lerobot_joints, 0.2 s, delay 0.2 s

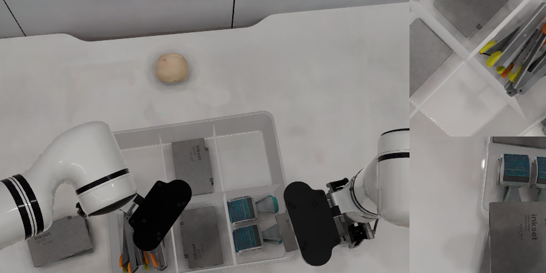R joints 78 75 9 96 83 -55 -200, 295 -163 115, 4 -3 -100, 98 18 3, 59. L joints -65 -86 152 80 -61 -71 60, 378 195 91, 20 16 -97, -77 64 -5, 62. Camera 162 54 939, 32 -3 -95, -10 -99 0
{"right_j1.pos": 78.3, "right_j2.pos": 74.9, "right_j3.pos": 9.3, "right_j4.pos": 95.7, "right_j5.pos": 82.9, "right_j6.pos": -55.4, "right_j7.pos": -200.3, "right_grip.pos": 94, "left_j1.pos": -64.7, "left_j2.pos": -86.4, "left_j3.pos": 152.3, "left_j4.pos": 79.9, "left_j5.pos": -61.1, "left_j6.pos": -70.5, "left_j7.pos": 59.7, "left_grip.pos": 99}

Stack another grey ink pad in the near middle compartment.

{"right_j1.pos": 89.9, "right_j2.pos": 86.8, "right_j3.pos": 10.6, "right_j4.pos": 88.2, "right_j5.pos": 83.1, "right_j6.pos": -58.8, "right_j7.pos": -220.3, "right_grip.pos": 69, "left_j1.pos": -49.5, "left_j2.pos": -75.1, "left_j3.pos": 147.6, "left_j4.pos": 83.0, "left_j5.pos": -66.5, "left_j6.pos": -69.2, "left_j7.pos": 46.6, "left_grip.pos": 100}
